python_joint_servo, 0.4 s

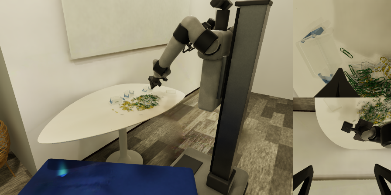R joints 45 77 109 -142 23 -68 -92, 275 -243 360, 57 1 -82, -3 100 -1, 90. L joints -34 -5 -68 -72 -45 44 -46, 508 -151 54, 46 -17 -87, -81 31 -49, 0. Camera -319 979 540, 57 -73 -38, -79 -62 0
right.servo_j([0.793, 1.350, 1.897, -2.483, 0.401, -1.188, -1.605])
right.gripper.move(0.090)
left.servo_j([-0.602, -0.079, -1.186, -1.251, -0.794, 0.776, -0.809])
left.gripper.move(0.000)

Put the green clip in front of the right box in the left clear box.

left.servo_j([-0.587, -0.098, -1.186, -1.221, -0.803, 0.760, -0.794])
